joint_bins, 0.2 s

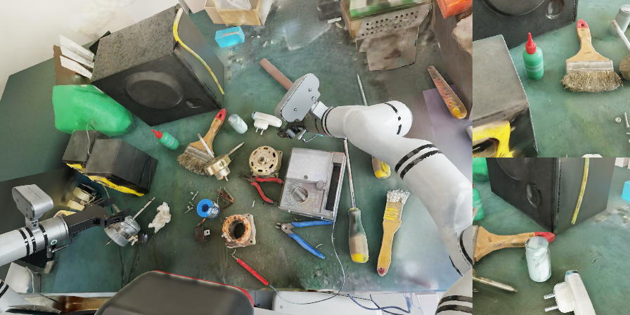R joints 53 97 -117 -59 -93 -43 138, 499 14 66, 38 66 -64, 87 -50 0, 53. L joints 10 -88 30 112 100 115 -146, 235 419 147, 53 -21 -82, -37 -93 0, 64. Camera 145 -199 731, 32 43 -84, 15 -90 -40

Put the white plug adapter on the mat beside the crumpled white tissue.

131 134 129 137 130 130 122 216 128 128 128 128 128 128 128 255
